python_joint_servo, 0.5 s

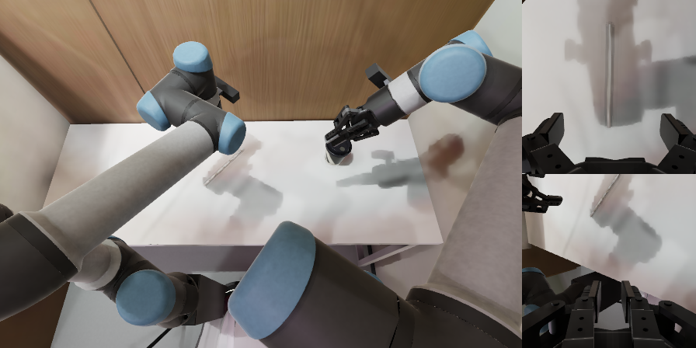R joints -217 -106 105 -57 -62 -51, 347 -197 339, -9 66 -75, 6 -75 -66, 20. L joints -212 -92 113 -111 -90 9, 453 125 204, 0 0 -100, -66 -75 0, 85. Camera -14 -31 869, 45 2 -89, 0 -100 -2
right.servo_j([-3.786, -1.845, 1.835, -1.002, -1.081, -0.887])
right.gripper.move(0.020)
left.servo_j([-3.701, -1.611, 1.970, -1.930, -1.566, 0.161])
left.gripper.move(0.085)

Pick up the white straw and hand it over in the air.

right.servo_j([-3.785, -1.826, 1.826, -0.973, -1.072, -0.932])
right.gripper.move(0.021)
left.servo_j([-3.705, -1.592, 1.964, -1.940, -1.567, 0.157])
